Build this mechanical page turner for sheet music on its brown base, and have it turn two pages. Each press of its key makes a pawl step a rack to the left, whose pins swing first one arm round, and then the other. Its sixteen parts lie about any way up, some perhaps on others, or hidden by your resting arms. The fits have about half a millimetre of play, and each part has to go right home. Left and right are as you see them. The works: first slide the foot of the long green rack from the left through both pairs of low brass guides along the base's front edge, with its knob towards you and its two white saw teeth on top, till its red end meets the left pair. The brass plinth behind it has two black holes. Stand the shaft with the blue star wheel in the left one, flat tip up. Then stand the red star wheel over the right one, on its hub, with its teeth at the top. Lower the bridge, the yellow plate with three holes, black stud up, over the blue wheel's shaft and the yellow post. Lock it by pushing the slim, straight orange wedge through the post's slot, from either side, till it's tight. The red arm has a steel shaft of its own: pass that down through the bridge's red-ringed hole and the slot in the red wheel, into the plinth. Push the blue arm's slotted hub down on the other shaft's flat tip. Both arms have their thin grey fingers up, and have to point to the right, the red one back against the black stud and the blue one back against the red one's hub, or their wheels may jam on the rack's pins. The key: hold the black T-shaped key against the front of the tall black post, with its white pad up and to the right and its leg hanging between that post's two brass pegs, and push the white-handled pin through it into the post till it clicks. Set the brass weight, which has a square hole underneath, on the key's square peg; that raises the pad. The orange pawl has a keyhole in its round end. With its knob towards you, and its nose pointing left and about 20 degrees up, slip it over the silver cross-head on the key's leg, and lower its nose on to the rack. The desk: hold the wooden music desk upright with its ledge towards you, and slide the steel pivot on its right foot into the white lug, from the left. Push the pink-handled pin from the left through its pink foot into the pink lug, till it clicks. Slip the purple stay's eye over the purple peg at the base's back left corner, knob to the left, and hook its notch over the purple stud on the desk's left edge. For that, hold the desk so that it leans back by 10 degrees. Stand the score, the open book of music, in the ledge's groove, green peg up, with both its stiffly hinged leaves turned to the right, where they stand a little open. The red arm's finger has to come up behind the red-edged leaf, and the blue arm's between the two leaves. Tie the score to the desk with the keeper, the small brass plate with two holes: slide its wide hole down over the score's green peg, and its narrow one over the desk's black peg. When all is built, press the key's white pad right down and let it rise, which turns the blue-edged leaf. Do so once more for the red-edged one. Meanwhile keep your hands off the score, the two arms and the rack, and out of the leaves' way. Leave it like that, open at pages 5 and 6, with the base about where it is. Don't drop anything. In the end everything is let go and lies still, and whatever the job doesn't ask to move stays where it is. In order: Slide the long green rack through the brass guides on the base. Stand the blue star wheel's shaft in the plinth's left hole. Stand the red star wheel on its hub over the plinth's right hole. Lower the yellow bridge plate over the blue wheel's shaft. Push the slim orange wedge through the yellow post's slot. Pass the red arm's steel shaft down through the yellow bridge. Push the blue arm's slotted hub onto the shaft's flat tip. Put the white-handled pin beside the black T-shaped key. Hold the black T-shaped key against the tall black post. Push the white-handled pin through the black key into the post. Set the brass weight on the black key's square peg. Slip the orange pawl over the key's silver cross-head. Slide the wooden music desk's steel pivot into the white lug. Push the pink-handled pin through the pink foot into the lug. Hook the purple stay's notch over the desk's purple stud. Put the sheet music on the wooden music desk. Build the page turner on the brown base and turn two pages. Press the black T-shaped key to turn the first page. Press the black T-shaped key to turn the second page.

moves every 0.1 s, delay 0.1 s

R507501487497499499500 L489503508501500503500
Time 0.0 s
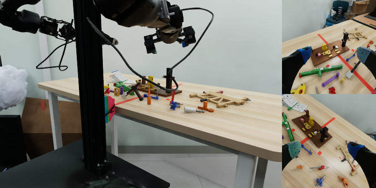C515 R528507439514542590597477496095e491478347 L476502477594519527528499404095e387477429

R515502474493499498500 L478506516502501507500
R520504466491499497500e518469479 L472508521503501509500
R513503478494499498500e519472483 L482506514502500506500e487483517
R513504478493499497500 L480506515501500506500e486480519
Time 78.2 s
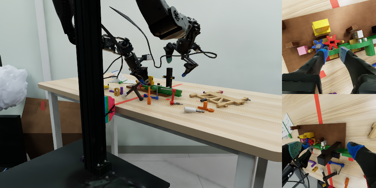C515 R540531475486584553556550435094e518486401 L509551488551584517549488413023e435493457

hold
L498495498
L494490498
L491484497
L491480497
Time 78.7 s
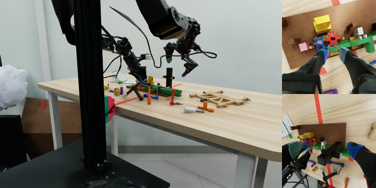C515 R540531475486584553556550435094e518486401 L506549488550585517549489414023e432494457

L496486497
L499494499
hold
hold
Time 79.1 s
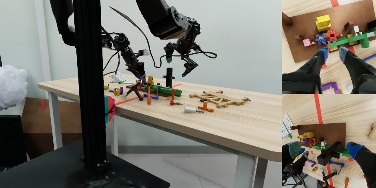C515 R540531475486584553556550435094e518486401 L505545487551584518549489413023e429494457

hold
hold
hold
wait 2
L496500501499493503540
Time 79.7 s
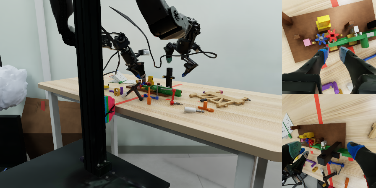C515 R540531475486584553556550435094e518486401 L505545487551584517549488414023e429494457

L491500502497486505540
L487499502497483504540
L483499503497482504540
L477501505497482505527
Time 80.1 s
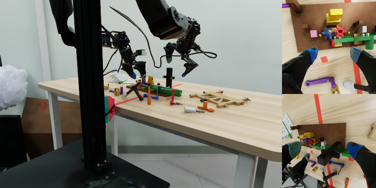C515 R540531475486584553556550435094e518486401 L498545489539589524569489428083e428495455

L475501507497483504511
L471501508497483504500
L466502510497482505500
L465503510497482505500
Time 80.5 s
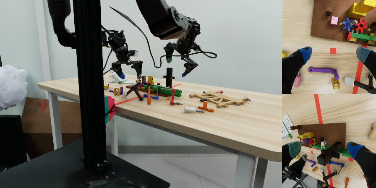C515 R540531475486584553556550435094e518486401 L489546491529592527583490446094e426495452

L464503510498483505500e494503486
L478501507499490503500e501504485
L480502503497489502500
L474503506497485504500
